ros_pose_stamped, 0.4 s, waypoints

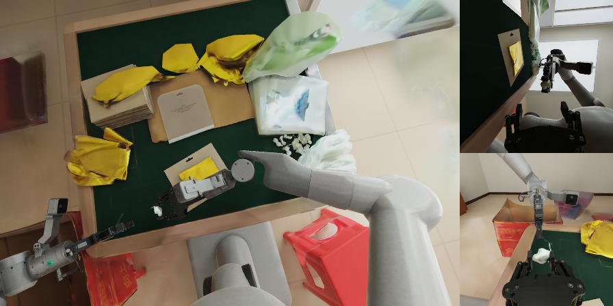R 283 133 122, -18 97 -14, 98 19 0, 28. L 266 242 122, 18 -97 -16, 3 -16 99, 70. Camera 284 -70 703, 19 -4 -98, -24 -97 -1
right_pose: {position: {x: 0.2828, y: 0.1330, z: 0.1221}, orientation: {x: -0.481, y: -0.583, z: -0.418, w: 0.503}}
right_gripper: {position: 0.0282}
left_pose: {position: {x: 0.2657, y: 0.2416, z: 0.1216}, orientation: {x: 0.759, y: 0.070, z: 0.061, w: 0.645}}
left_gripper: {position: 0.0697}

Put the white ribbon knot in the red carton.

right_pose: {position: {x: 0.2783, y: 0.1607, z: 0.1219}, orientation: {x: -0.480, y: -0.582, z: -0.420, w: 0.505}}
right_gripper: {position: 0.0000}
left_pose: {position: {x: 0.2712, y: 0.2166, z: 0.1215}, orientation: {x: 0.757, y: 0.070, z: 0.059, w: 0.647}}
left_gripper: {position: 0.0704}
